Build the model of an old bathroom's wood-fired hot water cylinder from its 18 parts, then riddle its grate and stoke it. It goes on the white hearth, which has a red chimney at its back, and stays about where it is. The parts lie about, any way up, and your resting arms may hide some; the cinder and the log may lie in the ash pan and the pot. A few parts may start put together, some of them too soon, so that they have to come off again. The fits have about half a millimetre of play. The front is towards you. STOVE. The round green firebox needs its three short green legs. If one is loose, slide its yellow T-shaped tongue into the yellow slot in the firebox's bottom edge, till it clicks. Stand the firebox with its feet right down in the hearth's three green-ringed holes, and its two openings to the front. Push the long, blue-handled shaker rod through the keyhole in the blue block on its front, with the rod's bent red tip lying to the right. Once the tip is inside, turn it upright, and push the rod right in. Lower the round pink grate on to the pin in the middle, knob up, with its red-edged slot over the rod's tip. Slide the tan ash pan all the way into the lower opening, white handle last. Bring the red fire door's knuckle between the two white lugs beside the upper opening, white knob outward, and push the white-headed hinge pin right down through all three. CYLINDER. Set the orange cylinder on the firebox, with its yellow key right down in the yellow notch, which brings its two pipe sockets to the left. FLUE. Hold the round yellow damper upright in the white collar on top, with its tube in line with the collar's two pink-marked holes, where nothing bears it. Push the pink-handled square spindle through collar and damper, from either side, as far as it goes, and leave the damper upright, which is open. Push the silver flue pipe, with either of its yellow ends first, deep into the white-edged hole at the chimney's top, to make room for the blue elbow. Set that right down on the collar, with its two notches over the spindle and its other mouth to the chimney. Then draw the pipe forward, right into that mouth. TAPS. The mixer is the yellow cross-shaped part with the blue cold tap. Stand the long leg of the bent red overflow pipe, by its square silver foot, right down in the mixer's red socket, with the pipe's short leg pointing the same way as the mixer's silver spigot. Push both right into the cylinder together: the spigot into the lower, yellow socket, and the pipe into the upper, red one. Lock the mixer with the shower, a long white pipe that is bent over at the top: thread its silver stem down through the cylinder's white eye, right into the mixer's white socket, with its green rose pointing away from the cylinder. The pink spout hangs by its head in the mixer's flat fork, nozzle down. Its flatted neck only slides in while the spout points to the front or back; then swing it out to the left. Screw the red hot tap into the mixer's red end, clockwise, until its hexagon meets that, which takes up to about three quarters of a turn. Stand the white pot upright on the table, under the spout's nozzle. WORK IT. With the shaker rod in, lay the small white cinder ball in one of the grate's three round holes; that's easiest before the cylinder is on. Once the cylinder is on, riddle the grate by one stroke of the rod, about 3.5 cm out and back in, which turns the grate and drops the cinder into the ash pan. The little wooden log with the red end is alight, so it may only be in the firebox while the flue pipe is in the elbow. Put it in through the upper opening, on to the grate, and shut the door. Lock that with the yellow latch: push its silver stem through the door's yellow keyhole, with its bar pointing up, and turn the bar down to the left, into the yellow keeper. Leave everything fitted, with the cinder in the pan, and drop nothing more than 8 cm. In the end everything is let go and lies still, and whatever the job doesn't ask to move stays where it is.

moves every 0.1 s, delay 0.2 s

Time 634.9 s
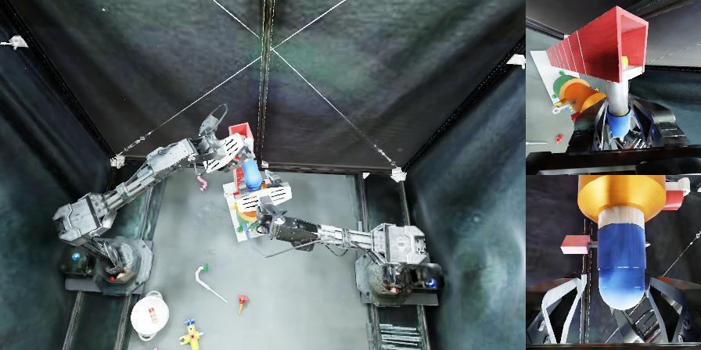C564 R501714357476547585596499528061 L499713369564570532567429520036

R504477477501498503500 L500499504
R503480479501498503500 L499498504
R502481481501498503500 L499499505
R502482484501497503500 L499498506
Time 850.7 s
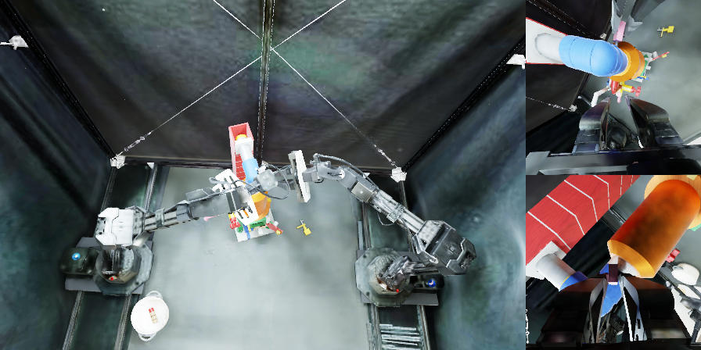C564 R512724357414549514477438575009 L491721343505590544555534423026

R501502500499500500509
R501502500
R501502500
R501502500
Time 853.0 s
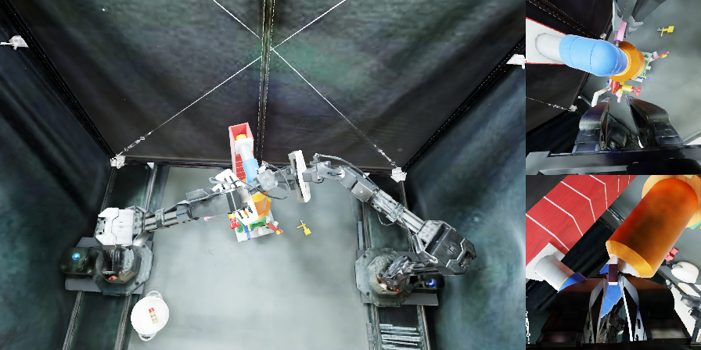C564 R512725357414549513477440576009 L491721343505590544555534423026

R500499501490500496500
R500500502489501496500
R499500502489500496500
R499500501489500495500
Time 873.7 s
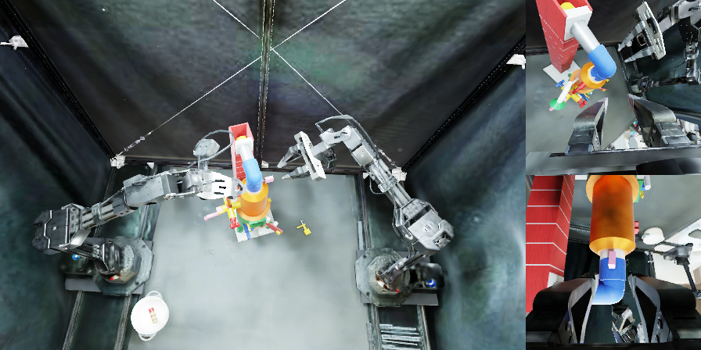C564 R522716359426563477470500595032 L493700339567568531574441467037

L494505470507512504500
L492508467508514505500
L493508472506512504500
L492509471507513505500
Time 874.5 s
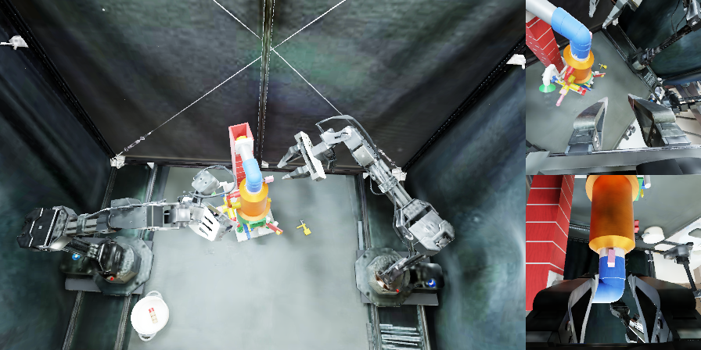C564 R522716359425563477470500595032 L489703316570569520562456435037

L491513474506512504500
L490514472506513504500
L487517472507515505500
L489515476506512504500
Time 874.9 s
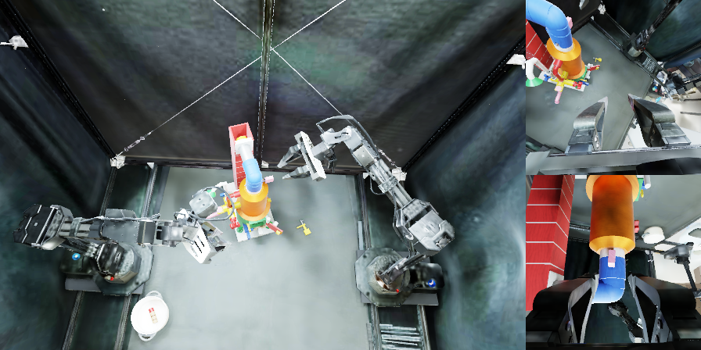C564 R522716359425563477470500596032 L485706305570570514552463423037

L488516475506513505500
L487520473508515505500
L489518478506512505500
L487519477506513505500
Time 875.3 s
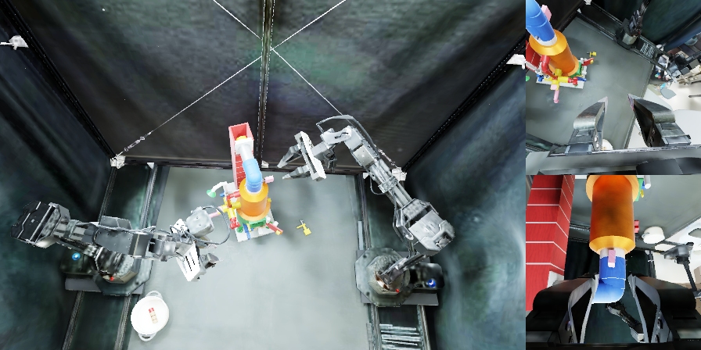C564 R522716359425563477470500596032 L481710296568573508540472413037

L485522476508514506500
L487519480506512505500
L486521479506513505500
L483525479507514505500
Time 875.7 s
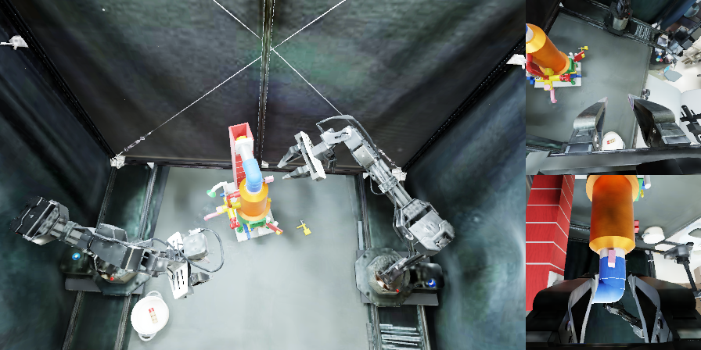C564 R522716359425563477470500596032 L476715287566576502525480405037

L486521481506512504500
L485521481506513505500
L483525480507514506500
L486522483506512505500
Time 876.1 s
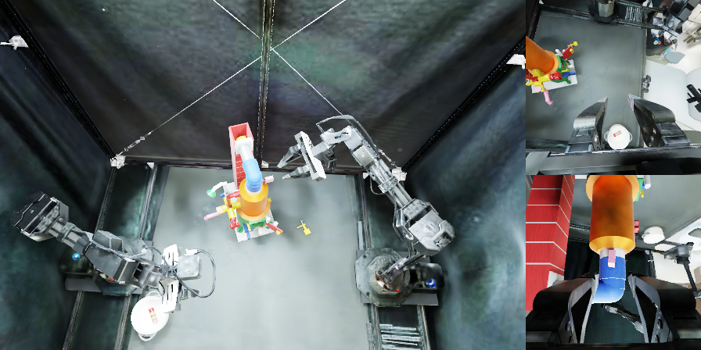C564 R522716359425563477470500596032 L470721279562578497510488401037

L484524483506513505500
L481528483507515506500
L485523485506511505500
L484525486506511506500
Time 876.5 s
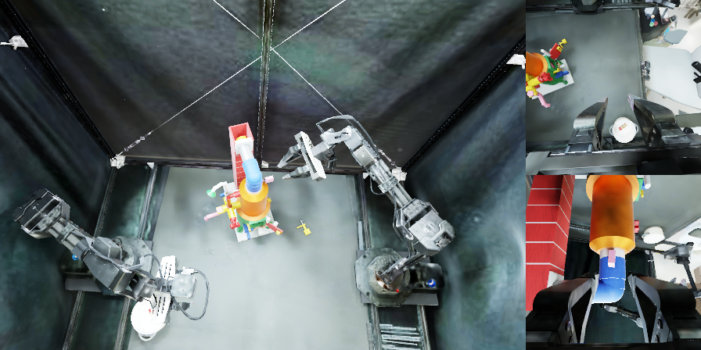C564 R522716359425563477470500596032 L464728273557582493493496400037

L481529486508514507500
L484526489507511506500
L482527489507512506500
L480532489508513507500
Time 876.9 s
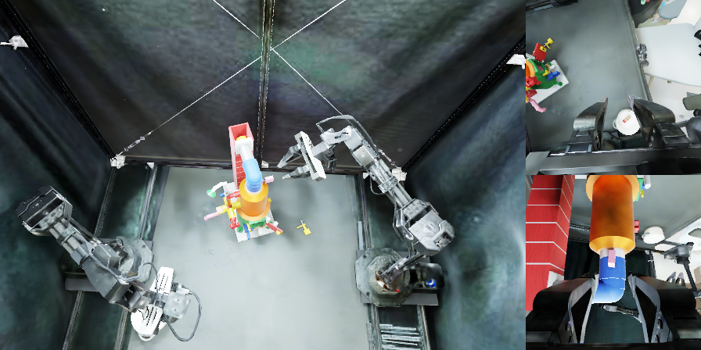C564 R522716359425563477470500596032 L458735267551586490477502403037

L484528491507511506500
L483529491507512507500
L480534492508513508500
L482530493507511507500
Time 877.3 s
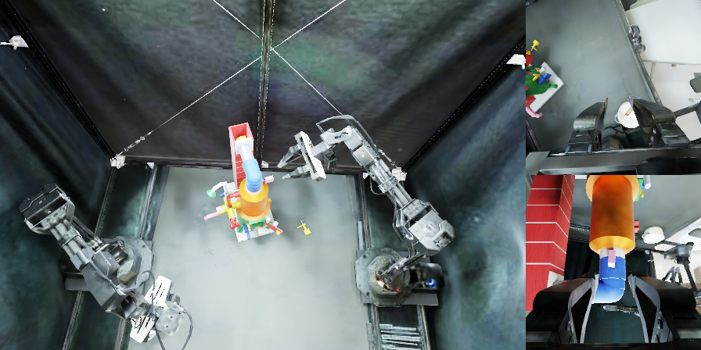C564 R522716359425563477470500596032 L451743263544589490462508408037

L482531494508511508500
L479535495509513509500
L482530496508510508500
L481531498508510508500
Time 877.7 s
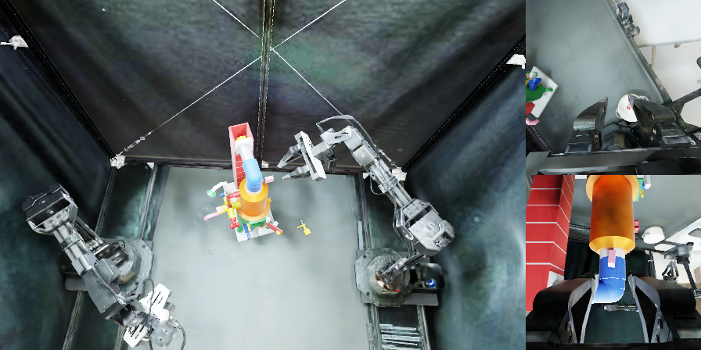C564 R522716359425563477470500596032 L445752260536593491448512416037

L479535500509511510500
L482530501508509509500
L481532502508509509500
L479535503509511511500
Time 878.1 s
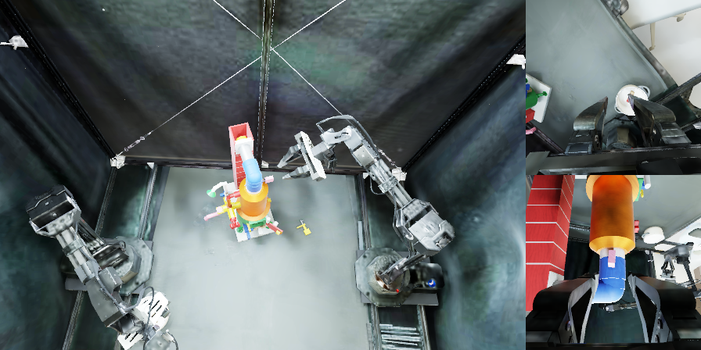C564 R522716359425563477470500596032 L438762259526596496435514425037

L481530503508509509500
L480532506509508510500
L478535508510509512500
L481531507509508511500
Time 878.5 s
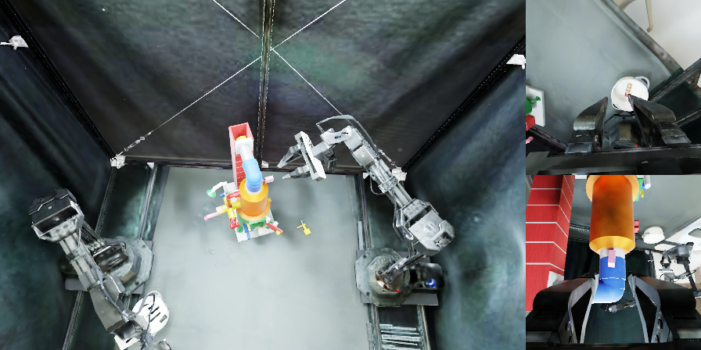C564 R522716359425563477470500596032 L432771259516599502425513435037

L481530509508507511500
L480531511509506512500
L481529511508505512500
L483525511507504511500
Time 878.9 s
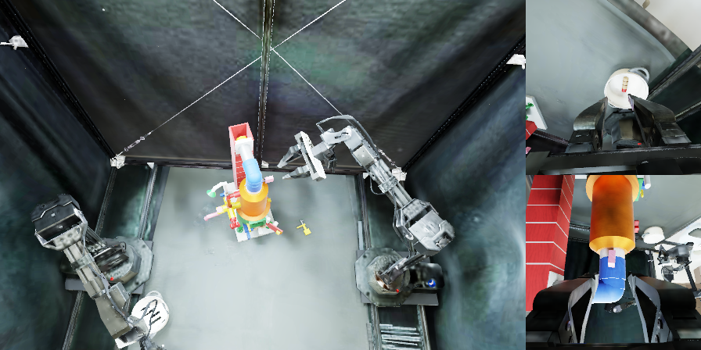C564 R522716359425563477470500596032 L426780261505599510417510445037

L485522511507503509500
L488518511506502508500
L489515510505501507500
L491513509504500506500
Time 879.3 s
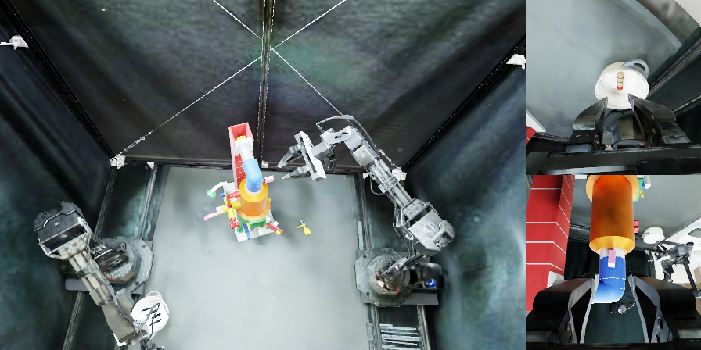C564 R522716359425563477470500596032 L421788263495598517413504451037

L492512509504500505500
L493511509504500505500
L493511509504500505500
L495508507503499503500
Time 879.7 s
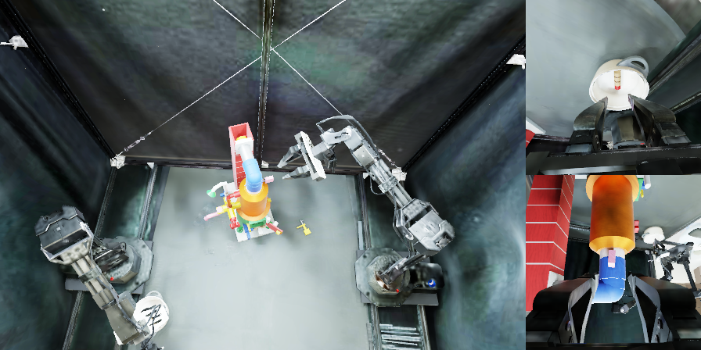C564 R522716359425563477470500596032 L419791265491597520411501454037

L497504505
L497503505
L498503506
L497503505
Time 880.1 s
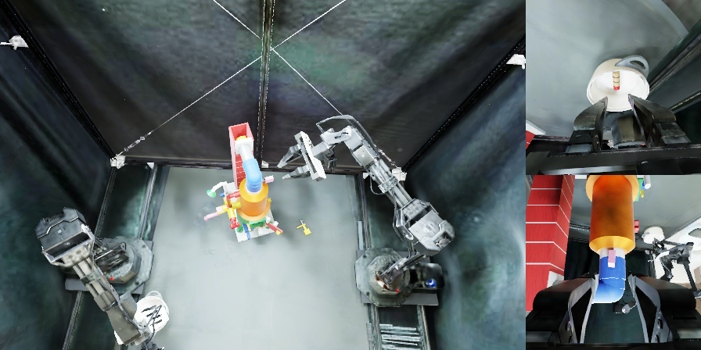C564 R522716359425563477470500596032 L419792265489597522411500455037

L498503505
L497503505
L498503505
L498503505
L498503505
L498503505
L498503504
L498503505
L498503504
L498502503
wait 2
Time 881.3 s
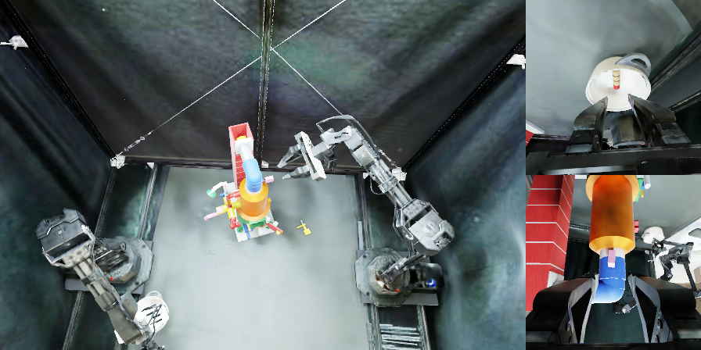C564 R522716359425563477470500596032 L418793266488597523411500454037

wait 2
L499510503
L497517505500501500500
L497518504
L498516504
L498514503
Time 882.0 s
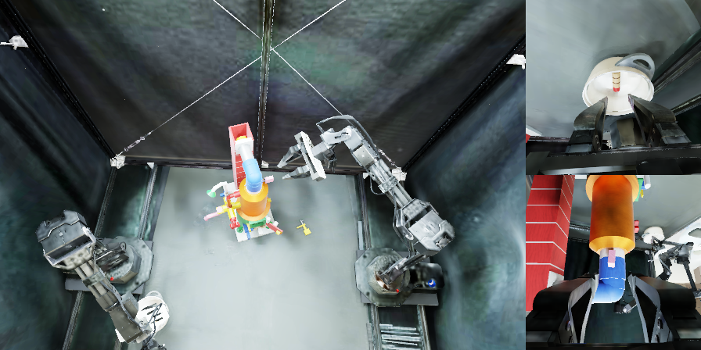C564 R522716359425563477470500596032 L417797267488596523411500454037

L499512502
L499509503
L499507503
L500507503
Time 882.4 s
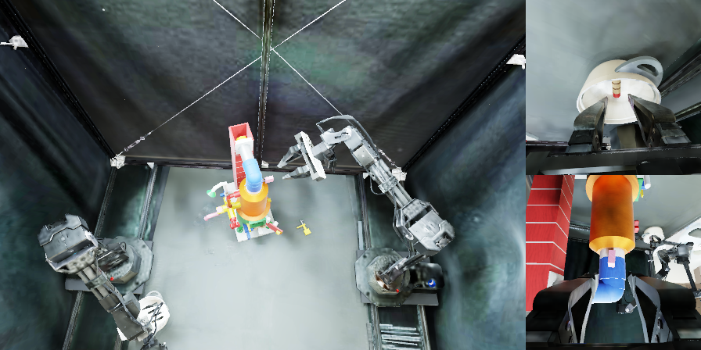C564 R522716359425563477470500596032 L417801268488597523411500454037

L500508503
L501506503
L501502500
L501499498
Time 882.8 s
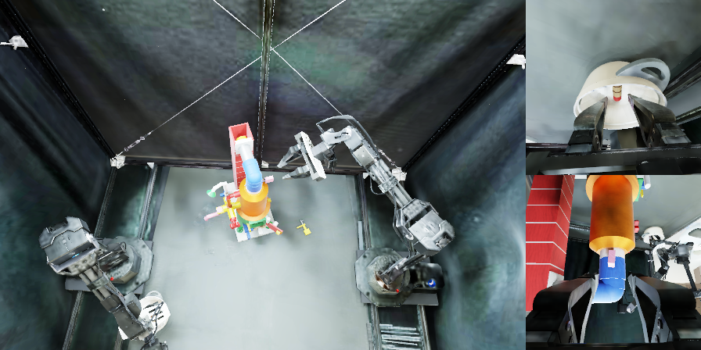C564 R522716359425563477470500596032 L416804269488597523411500454037

L501499498
L501499497
L502499497
L502499497
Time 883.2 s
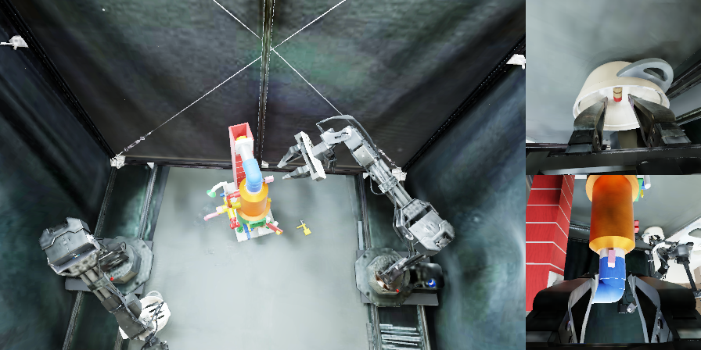C564 R522716359425563477470500596032 L416804269487596524411500454037

L502498497
L502498497
L502499496
L502499496
L502499497
L501498497
L502498497
L502498497
L502498496
L502499496
L503498496498501498500
L504497495498501498500
L504496493498501497500
L504495492497502497500
L502496493498502498464
L501498496498502499464
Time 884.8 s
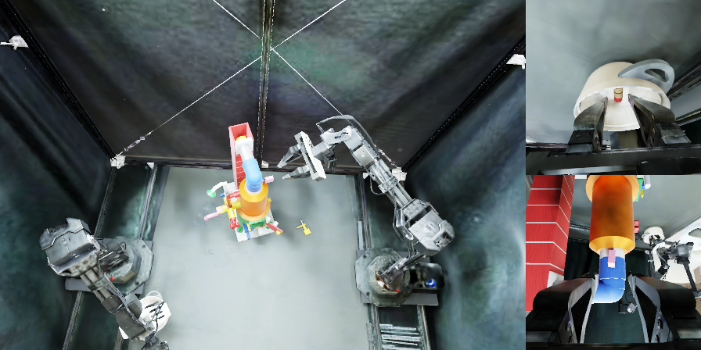C564 R522716359425563477470500596032 L417804269488596523411500453037

L501498497499501499479
L501498497499501499487
L501498497499501499487
L501498497499501500487
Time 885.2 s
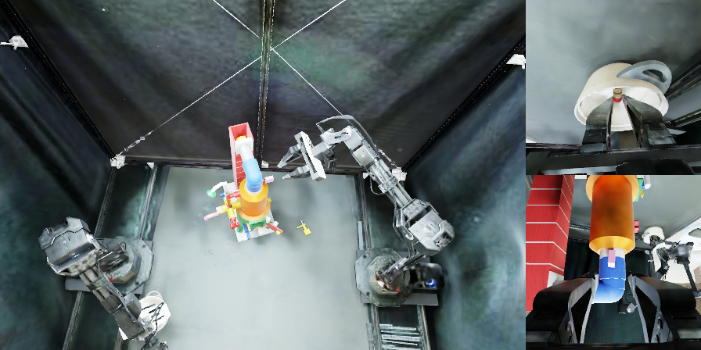C564 R522716359425563477470500596032 L417804269489597523411501454015

L501498497
L500498497
L501498497
L502498496
L502498496
L501498497
L501498497
L501498496
L502498497
L501498497
L502498496
R497496487507499499500 L501483497
R495493474514499498500 L501469499499500500490
R492489463520498498500 L502458498
R491489460521498498500 L502455497
R492491463521499498500 L505456499499501495490
R492494466521499498500 L510457500500501491490
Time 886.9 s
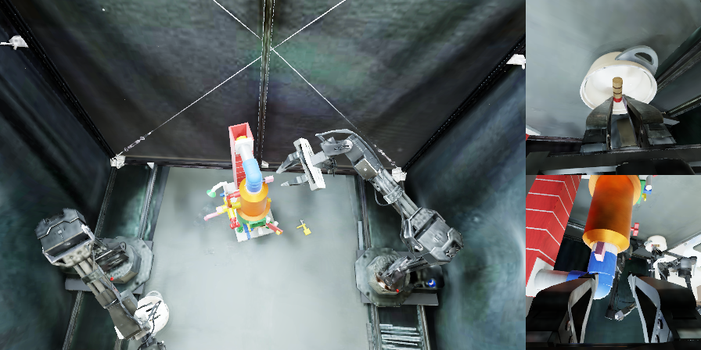C564 R520714351427567488469484594032 L416794269488596524411500454015

R493496469521499498500 L518461505501502485490
R493497470520499498500 L523464508502503482490
R495499478515500498500 L521472507501502484490
R495500481513499498500 L524474508501501485490
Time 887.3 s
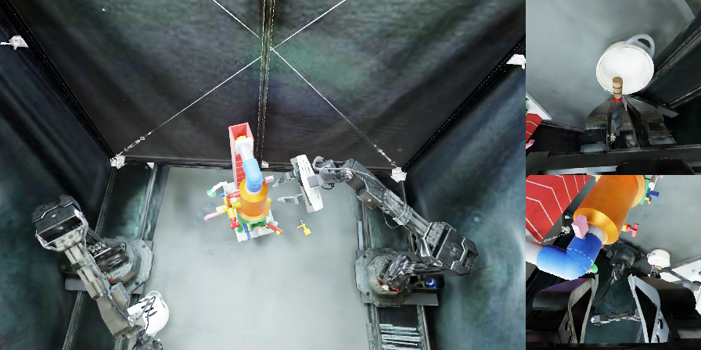C564 R518712339429571505468463587032 L420781271499597525412511454015

R495502483514500498500 L528473510501502485490
R494502479515499498500 L532472513502501484490
R495502484510499498500 L523480509501500489490
R495502485510499498500 L524480510501501489490
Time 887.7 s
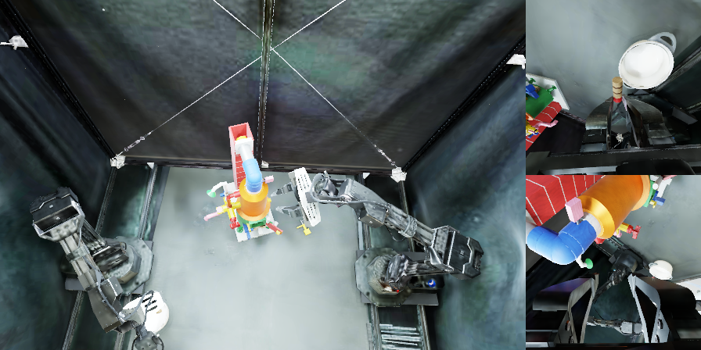C564 R516711333431571517467450580032 L428773275516595527415527456015

R495503486512500498500 L529477512501502488490
R493503479514498498500 L535474515501502486490
R495502483511498499500 L527480510500501489490
R495504485511499498500 L527479511500501489490
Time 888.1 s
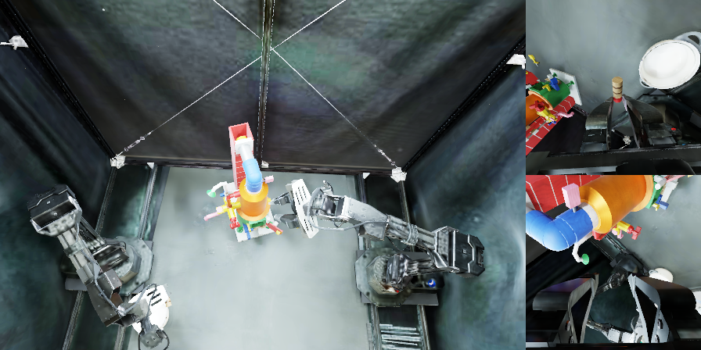C564 R515712327433570525466441573032 L437767280528591529418539457015

R495505485513500498500 L530477512501501488490
R493508480515499497500 L536474515501501486490
R494507484511498497500 L527479511501501489490
R494508485512499497500 L528479512501501489490
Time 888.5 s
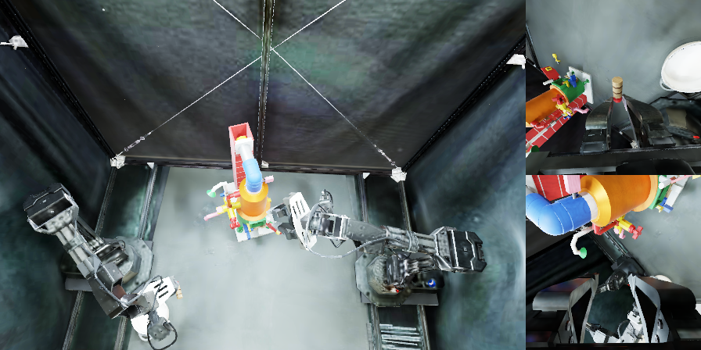C564 R513712322434567534465432565032 L446761285540587530424549458015

R495508485513500497500 L532477514501501488490
R493509479515498497500 L536473517501501487490
R494507483512498497500 L527478513501501490490
R494507484512499497500 L528479512501501489490
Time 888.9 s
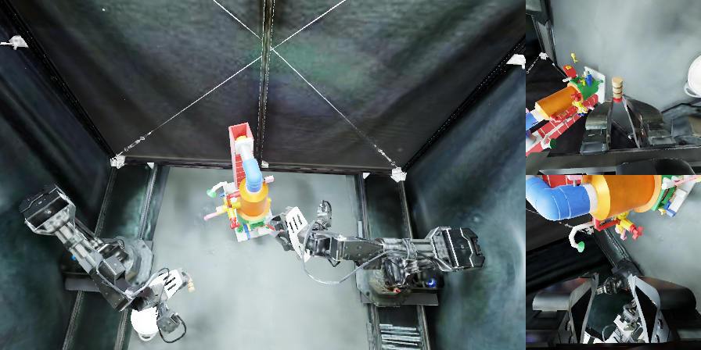C564 R512714316435563542463425556032 L456755290550581532430559460015

R494508483513500498500 L531477514501501488490
R493510478515499497500 L536475517501501487490
R495507484512499498500 L527479512501501490490
R495507484512498498500 L528480512501501490490
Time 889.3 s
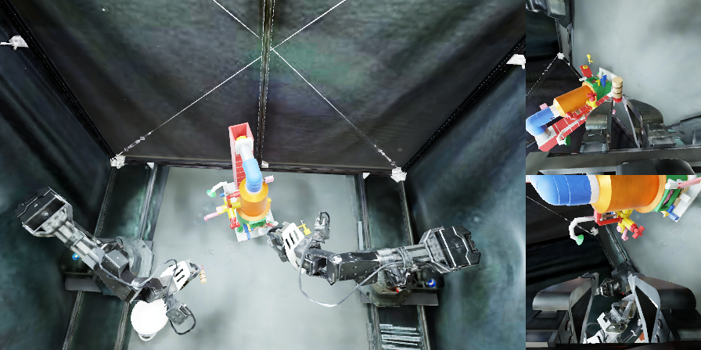C564 R510716310436559550462420545032 L465749295559574532437567462015

R495508483514499498500 L532477513502501489490
R494510478515499498500 L536475518502501488490
R495508482512499498500 L527479513502501490490
R495509483512499498500 L527478513502501489490
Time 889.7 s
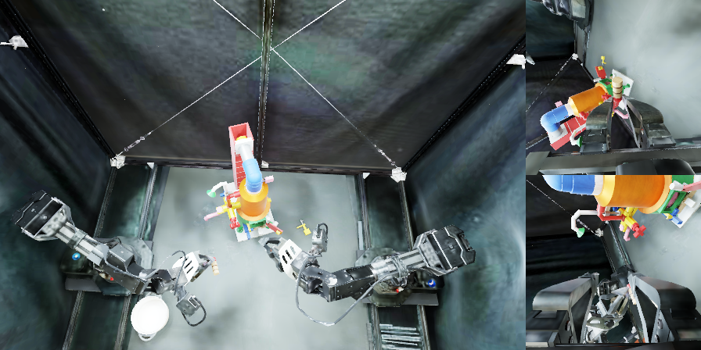C564 R509718305437553557460415534032 L475744300567566533444574463015

R494510483514499498500 L531476513501501488490
R494511479515499497500 L534473517501500487490
R496508482512499498500 L527478513501500490490
R497502490507499500500 L524479510501500490490
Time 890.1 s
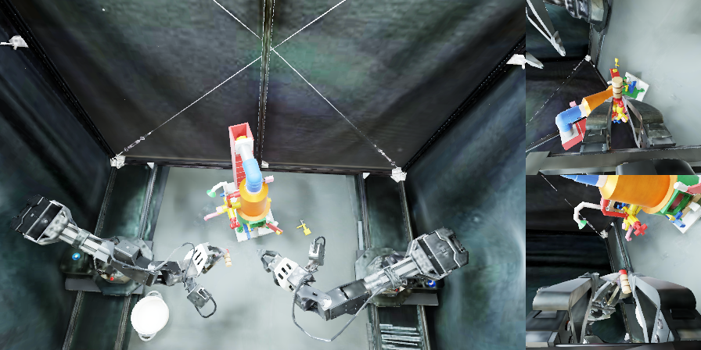C564 R507721299438546563457412523032 L484738305574558534453581465015

R498499497504499500500 L522480509500500490490
R499498499503500500500 L520481509501500491490
L517482508501501492490
R498498499 L515484506501501493490
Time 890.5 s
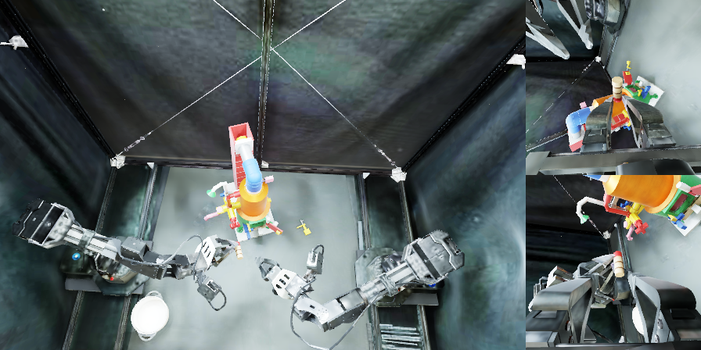C564 R506722297438543566456412517032 L492733309580550534461586466015

R498498498 L512485505500500494490
R498497498 L511486504500500495490
R498497498 L510487504500500495490
R498497498 L510486504500500495490
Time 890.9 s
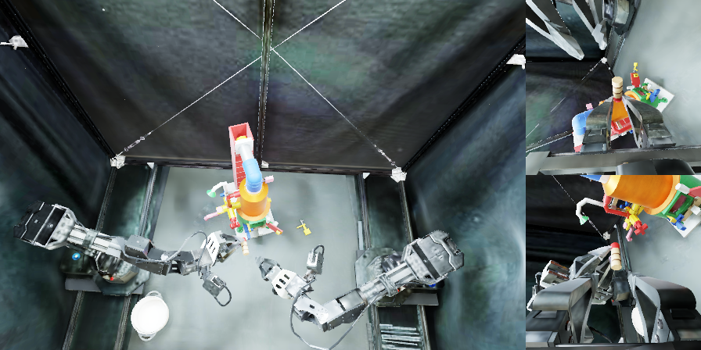C564 R507722297439543566456412517032 L496731311582545534465588468015

R498497499 L508488503500500495490
R498497498 L505490501499500496490
R498497498 L503493499
R498497499 L502494499
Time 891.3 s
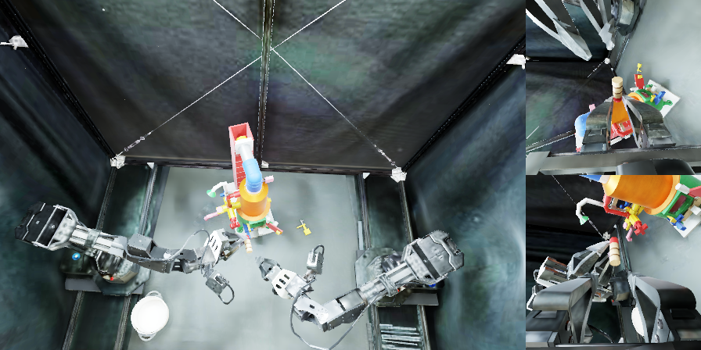C564 R507722297439543566456412517032 L498729312584543534468589468015

R499497498 L501493500
R499498498 L502493499
R499497498 L501494500
R499498498 L502494499
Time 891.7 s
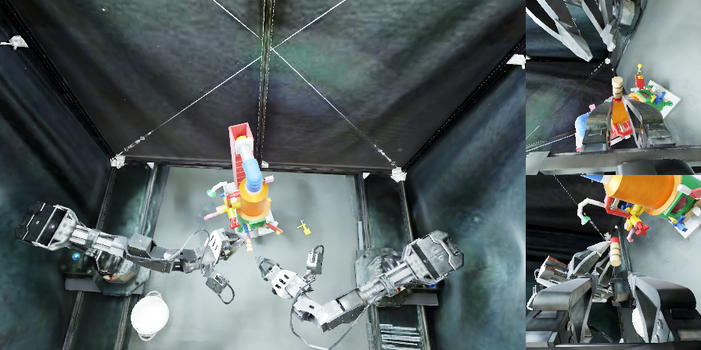C564 R506722297439542567456411516032 L498729312584542534468589468015

R499498498 L501493499
R499498498 L501493499
R499498498 L501493499
R499497498 L502495499
R499498498 L502494499
R499498498 L502493499
R499498498 L501495500
R499498498 L501494499
R499497498 L501494499
R494503504 L502495499
R490509510 L501494499
R491508510 L501494499
R492509512500501500500 L501495500
R491508511 L501494499
R490509512 L501495499
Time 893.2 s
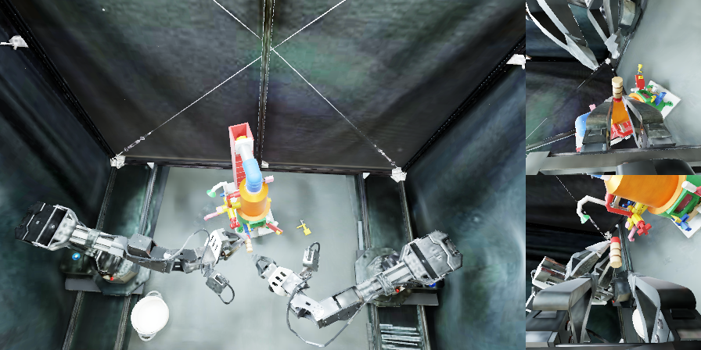C564 R504724299438542566457411515032 L498729312584542534469589468015

R491508512 L501495499
R494506509 L501495499
R495506508 L501495499
R495506508 L501495499
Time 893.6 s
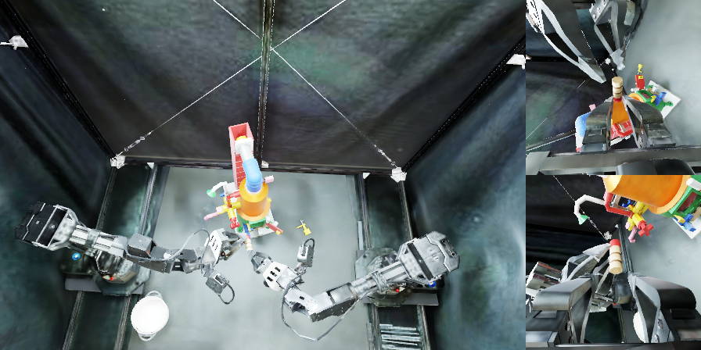C564 R501726302438542566457411516032 L498729312584542534469589468015

R495505508 L501495499
R496504506 L501496499
R498502504500500501500 L501497500
R500499501
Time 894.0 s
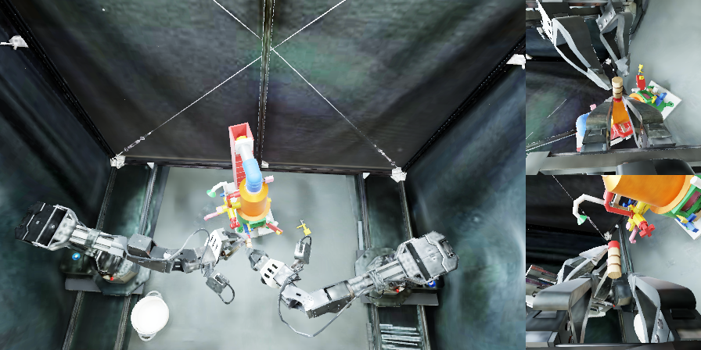C564 R499727304438542566457411516032 L498728312584541534469589467015

R500499502
R501499502
R501499502
R501498502
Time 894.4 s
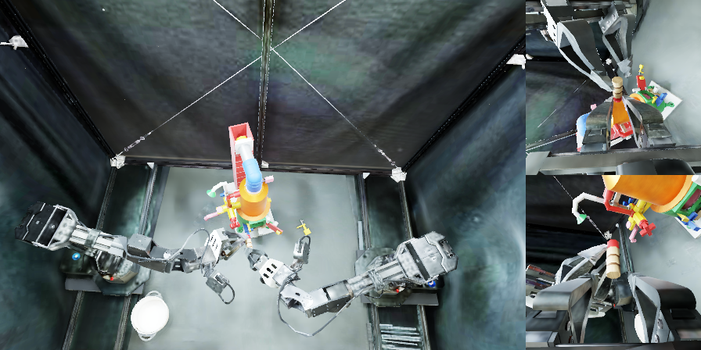C564 R499727304437542565457411516032 L499728312585541534470589467015

R501499502
R501499503
R501499502
R501499502
R501499502
R501499503
R501499502
R501497502
R501498503
R501499502
R502499504
R503498505500500499500
R504497506
R504497507501501499500
R502499504501500499494
R501500502500500499494
R501500501500500500487
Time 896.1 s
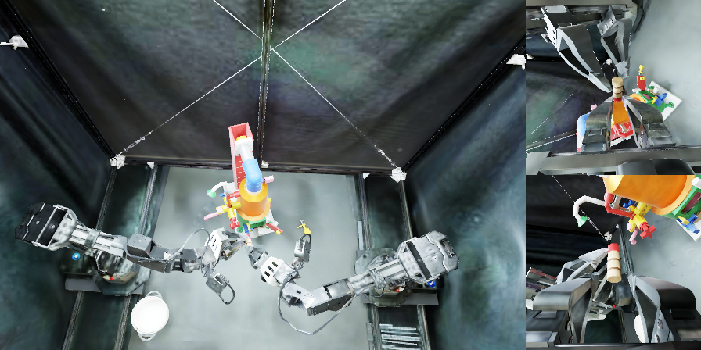C564 R499726305437542566457411516032 L499728312585541534470589467015

R501500502500500500487
R501500501500500500487
R501499502500500500490
R501499502500500500491
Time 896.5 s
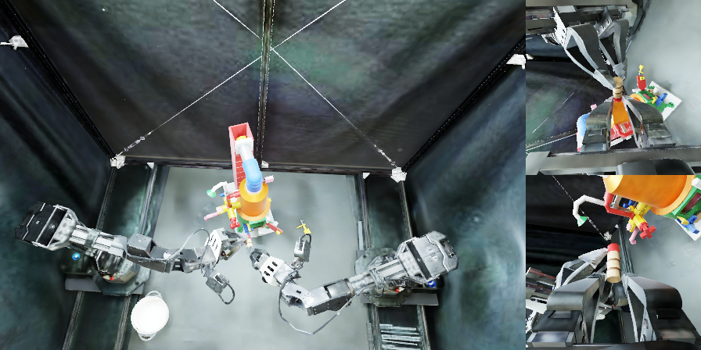C564 R499726305437543565456411516016 L499727312585541534470589467015

R501499501500500500491
R501499502500500500495
R501498502500500500495
R501500502500501500495
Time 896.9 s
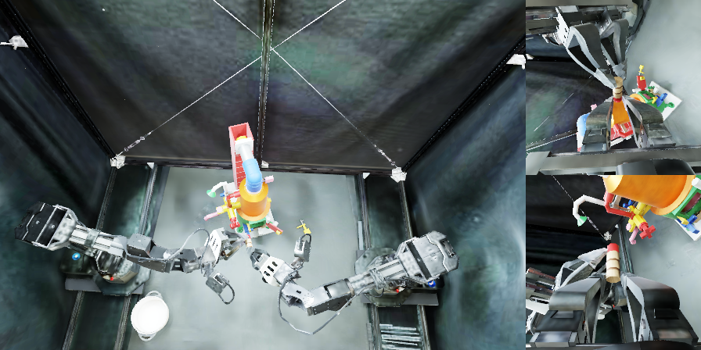C564 R499726305437543565456411516015 L499727312585541534470589467015

R501499502500501500504
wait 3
L500500500500501500519
L500501500501500501519
L499501500500500501514
hold
